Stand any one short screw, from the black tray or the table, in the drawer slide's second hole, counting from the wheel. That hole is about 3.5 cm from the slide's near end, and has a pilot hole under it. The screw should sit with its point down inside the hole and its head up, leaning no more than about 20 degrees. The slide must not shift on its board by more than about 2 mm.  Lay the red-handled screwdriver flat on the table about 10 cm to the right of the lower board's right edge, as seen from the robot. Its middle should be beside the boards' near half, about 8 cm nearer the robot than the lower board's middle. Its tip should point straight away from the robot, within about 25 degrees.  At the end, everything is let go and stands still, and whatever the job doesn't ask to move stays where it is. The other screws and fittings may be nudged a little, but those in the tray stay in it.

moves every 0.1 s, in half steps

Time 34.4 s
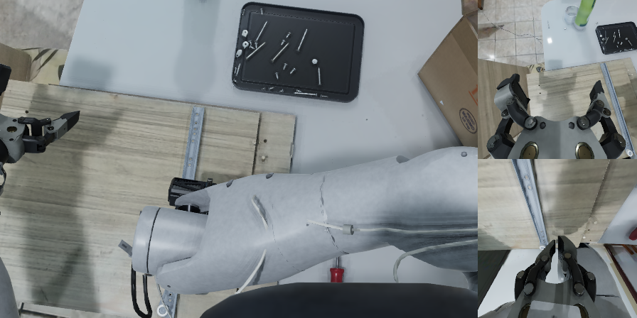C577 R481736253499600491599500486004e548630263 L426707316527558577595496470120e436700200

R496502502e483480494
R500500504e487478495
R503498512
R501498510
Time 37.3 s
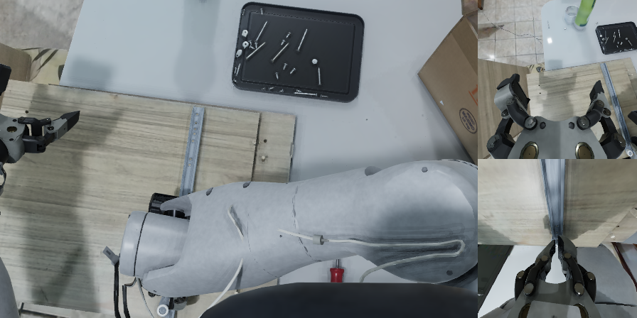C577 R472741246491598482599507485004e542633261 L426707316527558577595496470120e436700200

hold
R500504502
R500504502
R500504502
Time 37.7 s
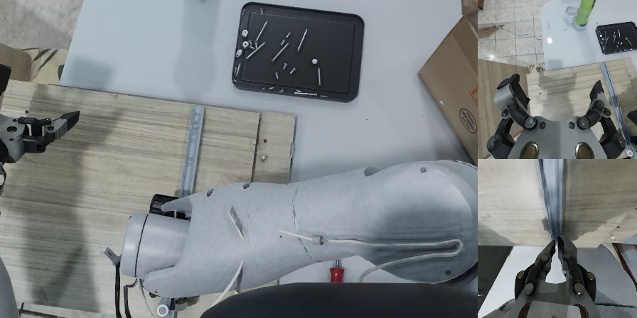C577 R472742246491598482599507485004e542634261 L426707316527558577595496470120e436700200

R498504500
hold
R500502500
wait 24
R500500500500500500505
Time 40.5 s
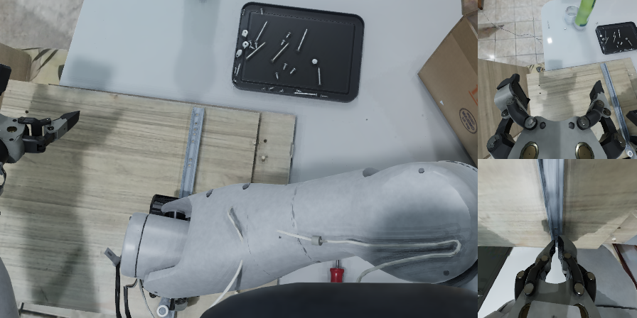C577 R472742246491598482599507485004e542634261 L426707316527558577595496470120e436700200

R500500500500500500505
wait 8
R500498500
R500496500
R500486500
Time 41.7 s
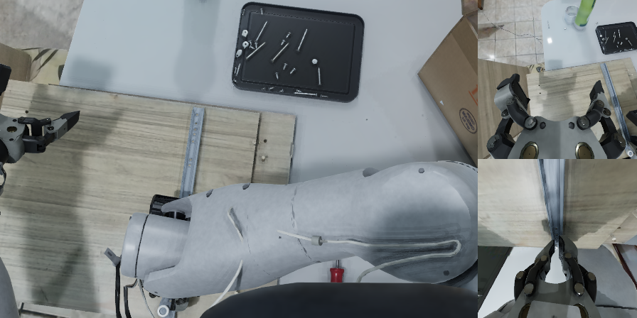C577 R472742246491598482599507486007e542634261 L426707316527558577595496470120e436700200

R500478500
R498480502
R498484502
R498492502
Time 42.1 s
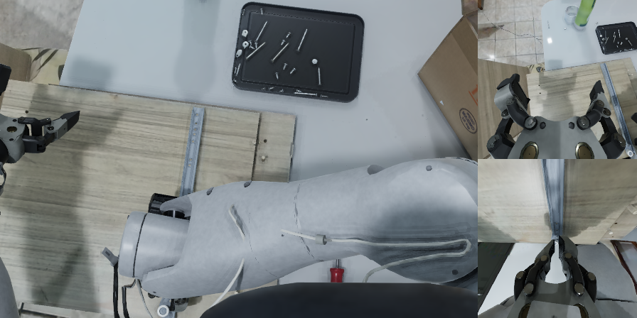C577 R472739246491598482599507486007e543632262 L426707316527558577595496470120e436700200

R498496502
hold
hold
R500482502500500500540
R501466506500500500540
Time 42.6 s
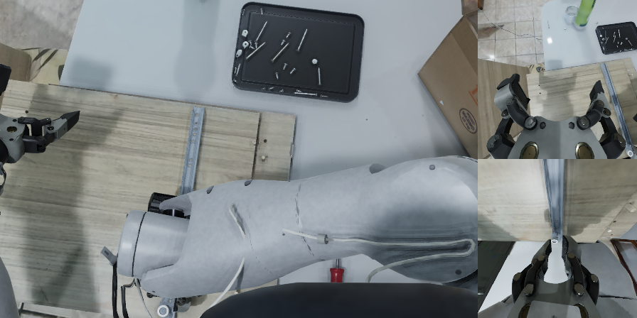C577 R472737246491598482599506486030e543631262 L426707316527558577595496470120e436700200

R508462521500500500539
R516464536500500500520
R516472536502500500508
R511480527e504466498
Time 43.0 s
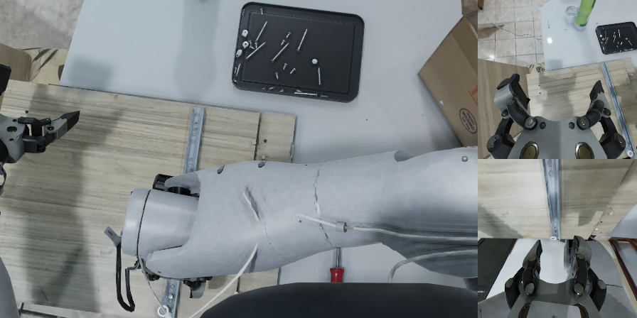C577 R474730252491598482599506486059e547626262 L426707316527558577595496470120e436700200

R506490513e493468493
R505496511
hold
hold
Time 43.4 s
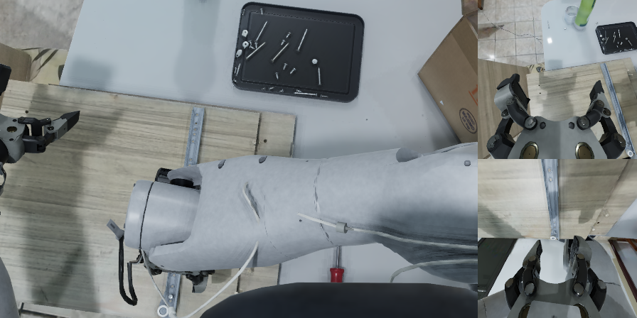C577 R475729253491598482599506486059e546623262 L426707316527558577595496470120e436700200

hold
hold
R497504494502500500460
R495508489504500498460
R493516475505498493460
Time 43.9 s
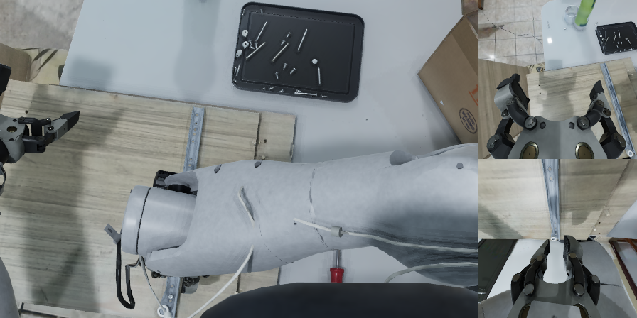C577 R475730253492598483599506485027e545623261 L426707316527558577595496470120e436700200

R488522467509498491478
R486526463509498491492
R488530463509498493500
R491530475506498495500
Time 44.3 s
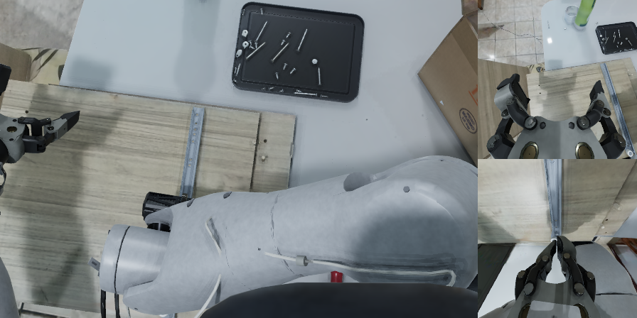C577 R472735246498600491599501486001e536624258 L426707316527558577595496470120e436700200

R496530484
R499524494e505536506
R500518496e511534509
R497508494
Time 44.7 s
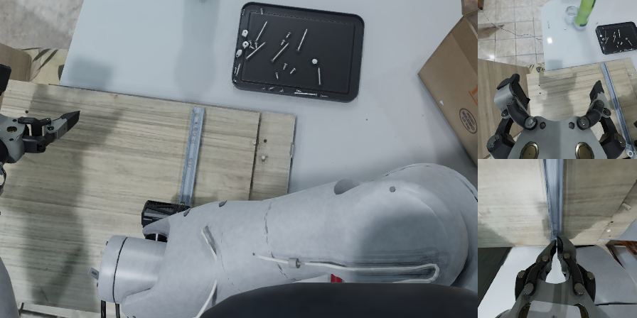C577 R472740245499600491599500487001e535629258 L426707316527558577595496470120e436700200

R498504500
R500502502
hold
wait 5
R502504500
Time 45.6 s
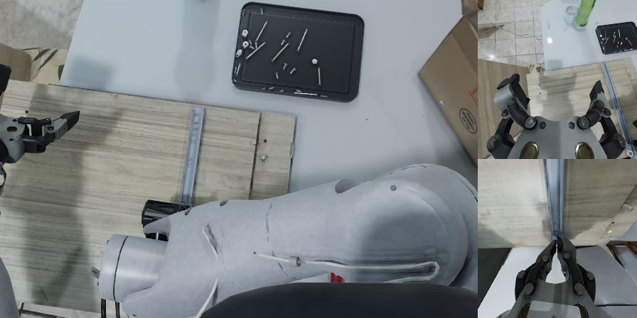C577 R472740245499600491599500487001e536630259 L426707316527558577595496470120e436700200

R500504500
R500504500
Re506514503
R500502502e506516503
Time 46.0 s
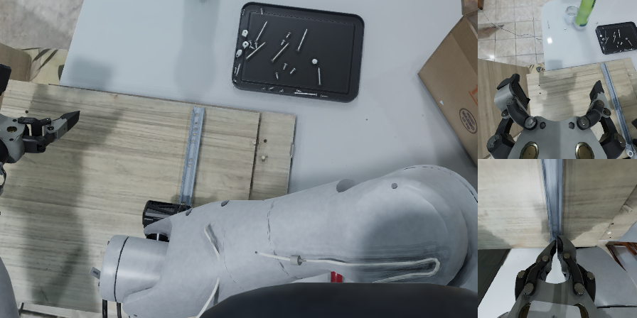C577 R472741245499600491599500487001e536631259 L426707316527558577595496470120e436700200

R496502502
R496502504
hold
R500504500
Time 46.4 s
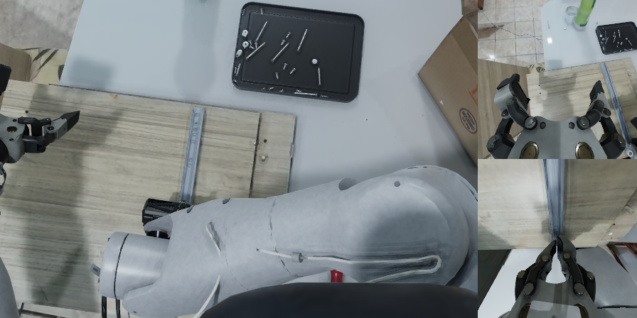C577 R472741246498600491599500486001e537632259 L426707316527558577595496470120e436700200

R500504500
R500504500
R500504500
R500504502
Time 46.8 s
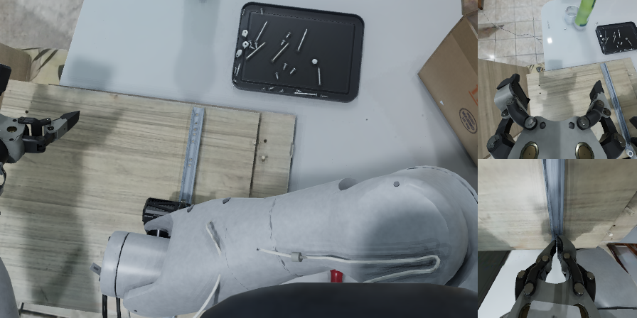C577 R472742246498600491599500486001e537633259 L426707316527558577595496470120e436700200

hold
R500502500
hold
hold
hold
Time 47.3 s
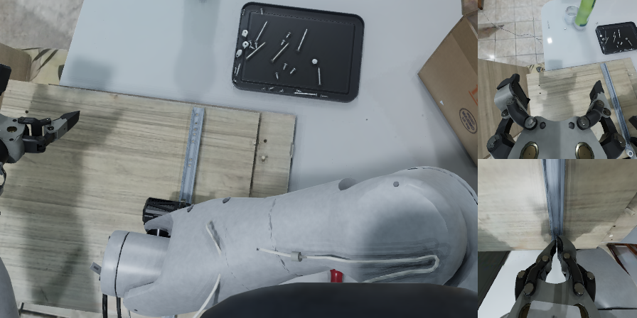C577 R472742246499600491599500486001e537633259 L426707316527558577595496470120e436700200

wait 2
R500496500
R500494500
R500492498
R500490496
R501492494
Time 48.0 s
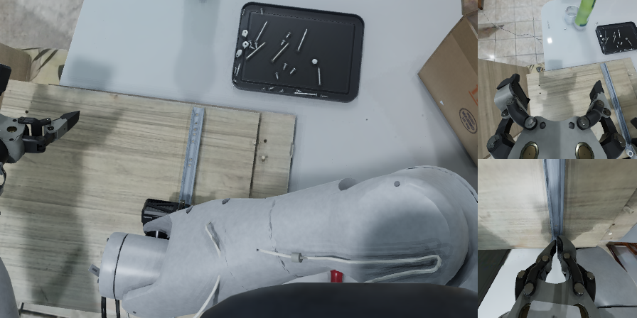C577 R472741246499600491599500487001e537632259 L426707316527558577595496470120e436700200

R501496492
R499498492
R499500494
hold
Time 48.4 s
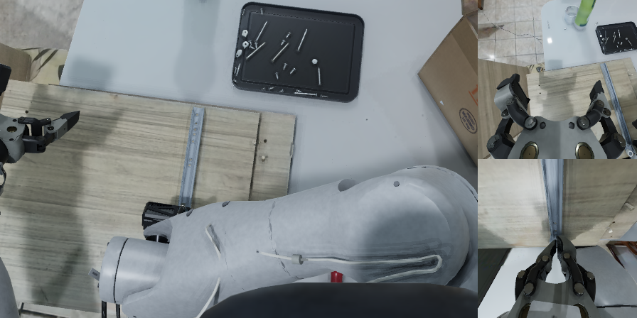C577 R472741245499600491599500487001e537632259 L426707316527558577595496470120e436700200

R500500498
R498502500e504512502
Re504512502
R498502500
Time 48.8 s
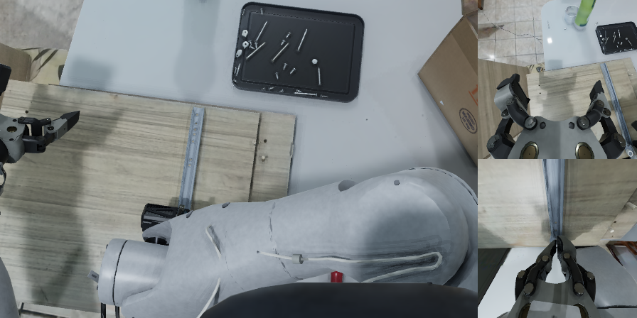C577 R472741244499600491599500487001e537633259 L426707316527558577595496470120e436700200

R500502504
R500502504
hold
R500502504
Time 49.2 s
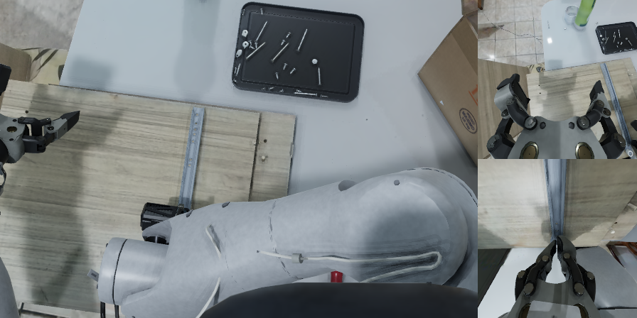C577 R471741245499600491599500487001e537634259 L426707316527558577595496470120e436700200

R500502504
R502502504
R502502502
R502504502
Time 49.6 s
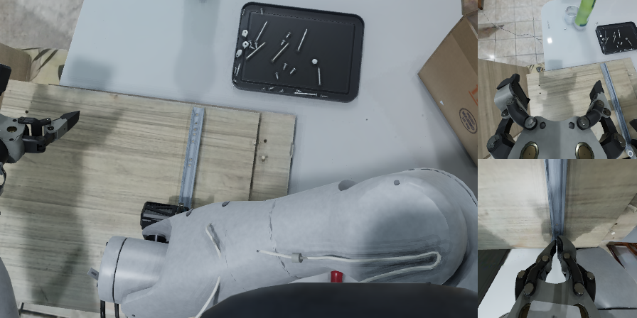C577 R471742245499600491599500487001e537634259 L426707316527558577595496470120e436700200

R500504504
R500502504
R500502502
R502502502
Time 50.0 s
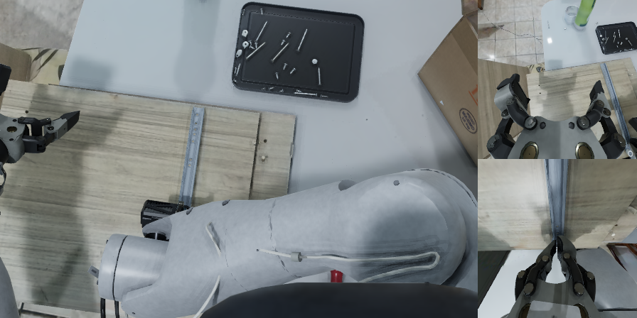C577 R471742246499600491599500487001e537635259 L426707316527558577595496470120e436700200

R502504502
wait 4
R502500500
R500498500
R500494500
R500492500
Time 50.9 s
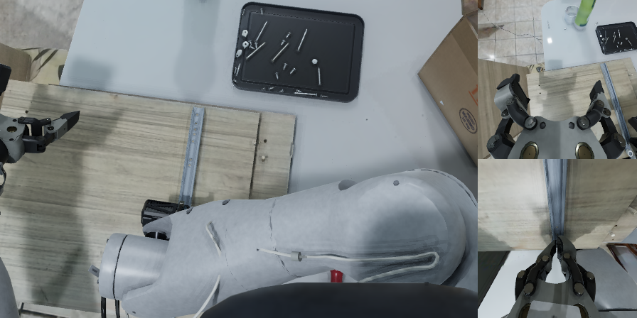C577 R471742246499600491599500487001e537635259 L426707316527558577595496470120e436700200

R500490500
R498488502
R498486502
R498486502
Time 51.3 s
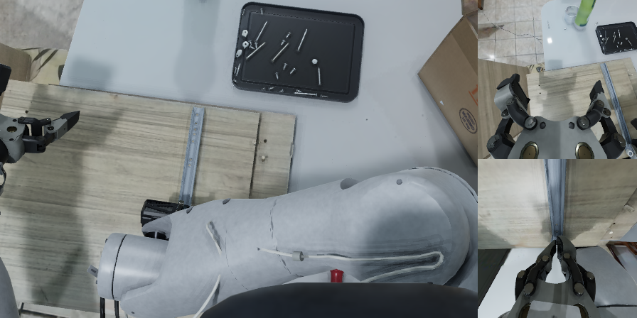C577 R471740245499600491599500487001e537633259 L426707316527558577595496470120e436700200

R498490502
R498494502
hold
hold
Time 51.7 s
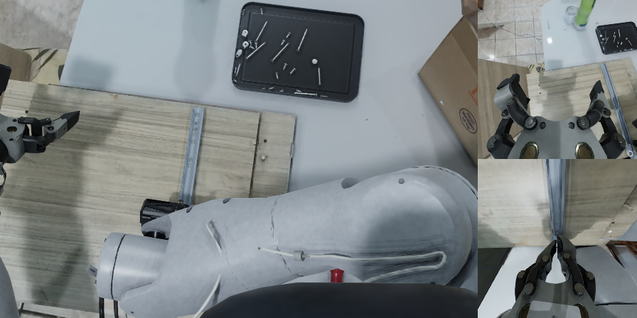C577 R471740246499600491599500487001e537633259 L426707316527558577595496470120e436700200

hold
hold
hold
R500484502500500500540
R502470502500500500540
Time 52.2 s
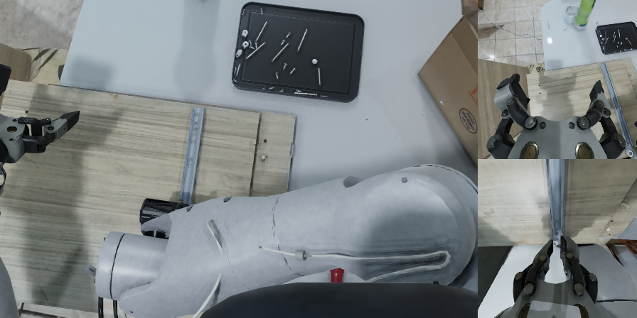C577 R471737246499600490599500487023e538632260 L426707316527558577595496470120e436700200

R509460527494500501540
R520458548486500502527
R518468556488504503515
R515480545492504503505e512470501
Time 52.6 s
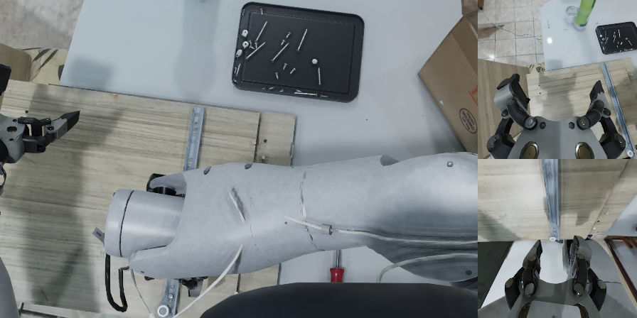C577 R474731252498598483599500487058e544629262 L426707316527558577595496470120e436700200

R511492527e495468494
R506496521
R501500506
hold
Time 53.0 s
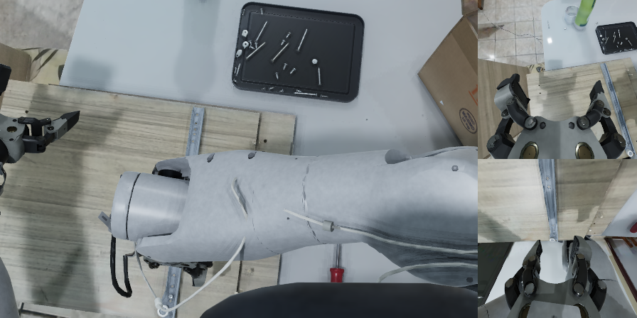C577 R476729256497598481599500486059e544624261 L426707316527558577595496470120e436700200

hold
hold
R497504492500498500460
R496508486502498500460
R491516471506500499460
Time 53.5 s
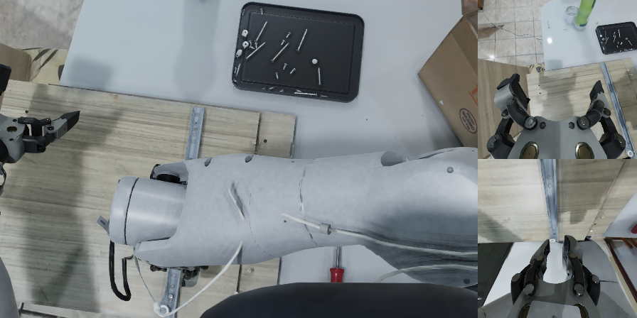C577 R475730254497599483599500486020e542624261 L426707316527558577595496470120e436700200

R487522457508500497478e464490484
R486526451510498497492e462494482
R489528457512496497500
R494530466506498499500
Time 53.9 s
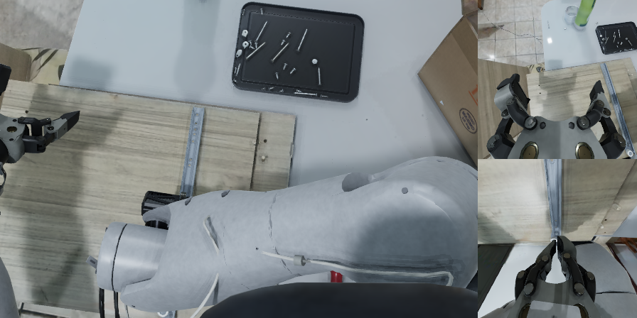C577 R472735247499599490599500486002e536624258 L426707316527558577595496470120e436700200

R497532476504498500500
R501526488e503536506
R499518490e509538507
R497510494
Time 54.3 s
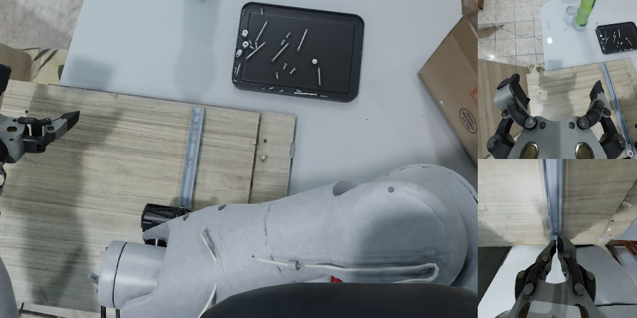C577 R472740244499600492599500487002e535629258 L426707316527558577595496470120e436700200

R498506500
hold
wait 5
R502502502
R502504502
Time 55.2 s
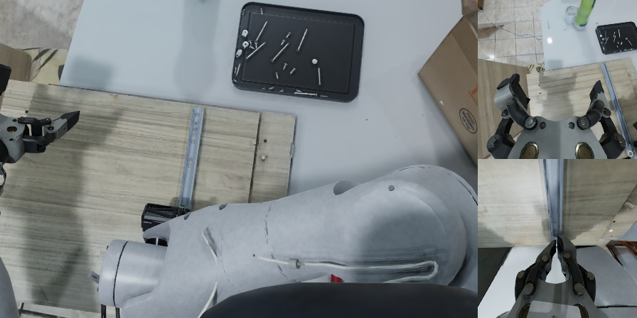C577 R472741244499600492599500487002e536631259 L426707316527558577595496470120e436700200

R500506500
R500506500
R500506500e509518505
R498504500e509520505
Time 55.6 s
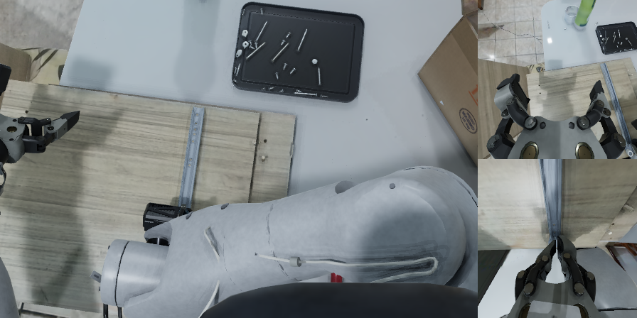C577 R472742245499600492599500487002e536632259 L426707316527558577595496470120e436700200

R496502498
hold
R498502502
hold
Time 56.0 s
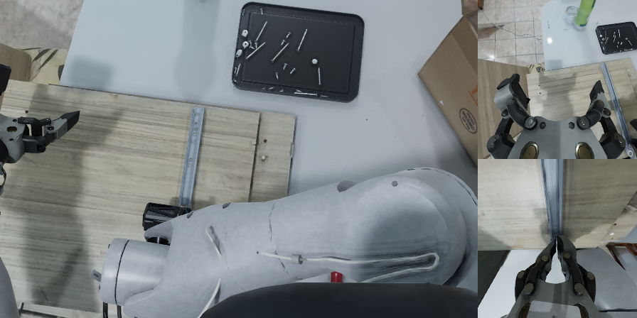C577 R472742245499600492599500487002e537634259 L426707316527558577595496470120e436700200

R498502502
hold
R498502502
R498500502
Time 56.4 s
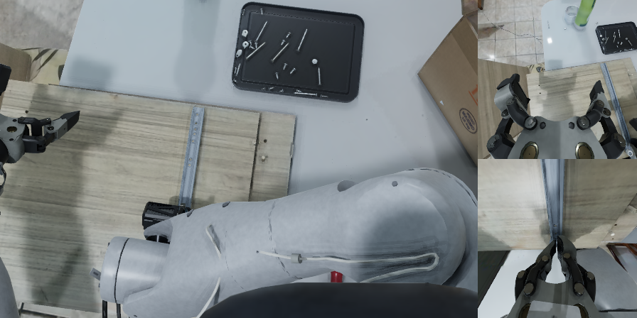C577 R472742245499600491599500487002e537634259 L426707316527558577595496470120e436700200

R498500504
R498500504
hold
hold
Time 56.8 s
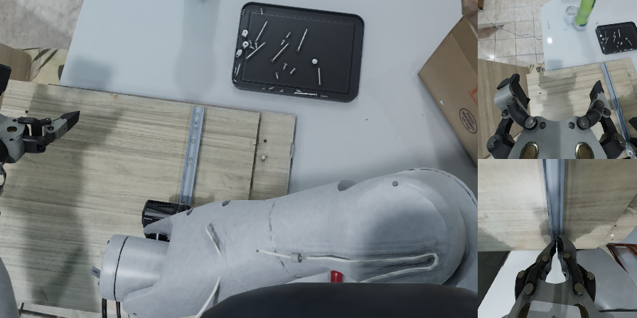C577 R472742246499600491599500487002e537634259 L426707316527558577595496470120e436700200

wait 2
R498498500
R498496500
R498488498
R500480498
R500480500
R500484502
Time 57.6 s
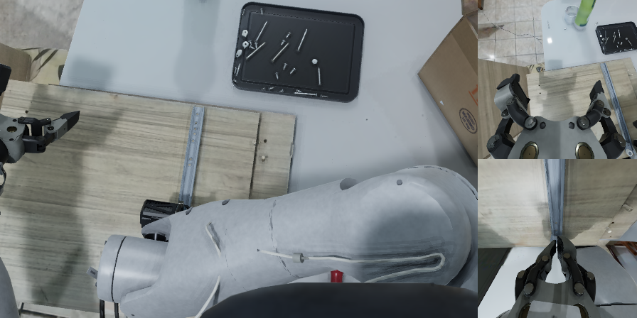C577 R472739246499600491599500487002e537632259 L426707316527558577595496470120e436700200

R500490502
R500494500
hold
hold
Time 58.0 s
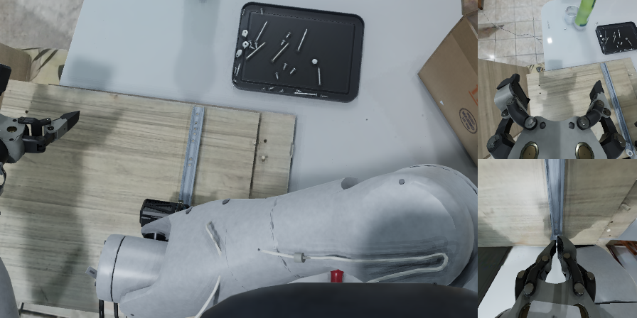C577 R472739246499600492599500487002e538631260 L426707316527558577595496470120e436700200

R503480506498500500540
R505462509496500500540
R518460530490502501540
R531464545486502502526
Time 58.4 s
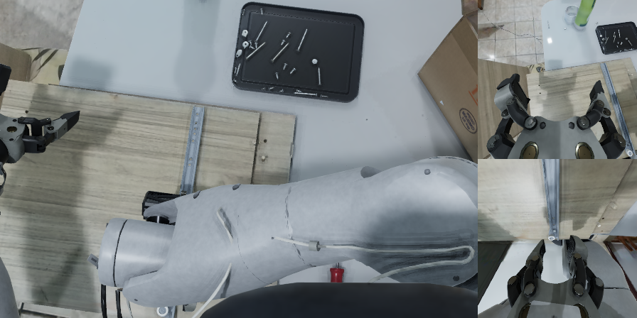C577 R474733248499599486599499488050e541628261 L426707316527558577595496470120e436700200

R530476547490504503514
R520482534492502503500e514466502
R510490517e493460493
R508496521
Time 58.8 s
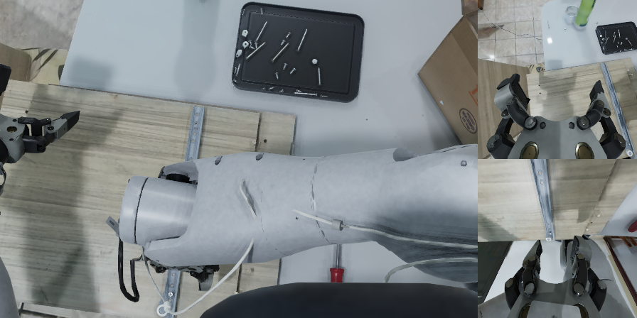C577 R478730254498598481599500487059e545624262 L426707316527558577595496470120e436700200

R503498506
hold
hold
hold
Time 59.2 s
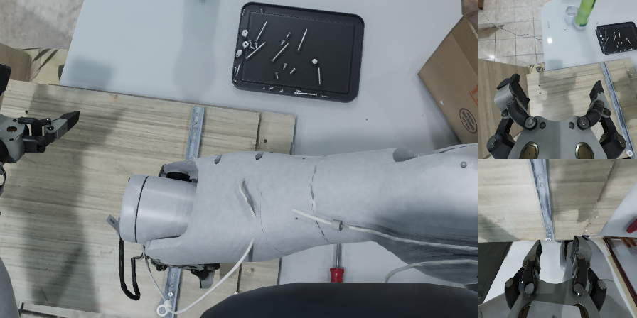C577 R478729255498598481599500487059e545624262 L426707316527558577595496470120e436700200

hold
hold
hold
hold
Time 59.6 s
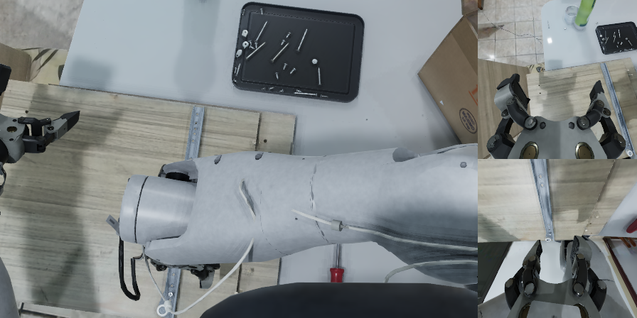C577 R478729255498598481599500487059e545623262 L426707316527558577595496470120e436700200

hold
hold
hold
hold
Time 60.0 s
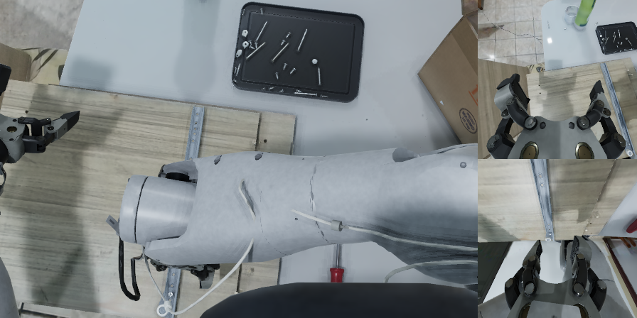C577 R478729255498598481599500487059e545623262 L426707316527558577595496470120e436700200

hold
hold
hold
hold
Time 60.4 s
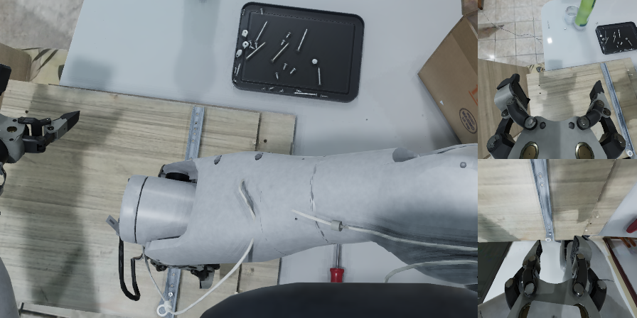C577 R478729255498598481599500487059e545623262 L426707316527558577595496470120e436700200

done
